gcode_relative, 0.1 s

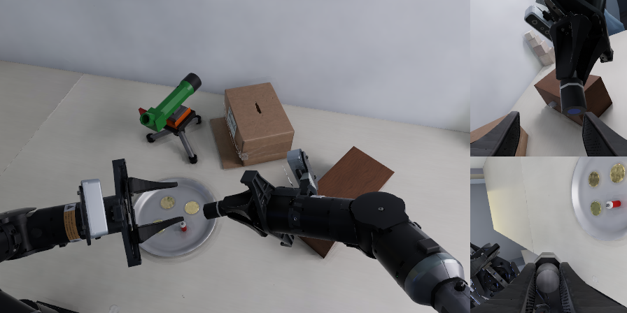R 236 -2 231, 13 87 -47, -10 -46 -88, 18. L 213 93 241, 51 -86 -9, -77 -40 -50, 48. Camera 1 -67 688, 58 15 -80, 25 -97 0

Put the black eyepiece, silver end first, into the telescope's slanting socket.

T1 G91 G1 X1.3 Y0.8 Z2.7 A0.6 B0.1 C-0.2 S10.8
T2 G91 G1 X0.4 Y0.1 Z-0.3 A0.0 B0.0 C0.0 S48.6
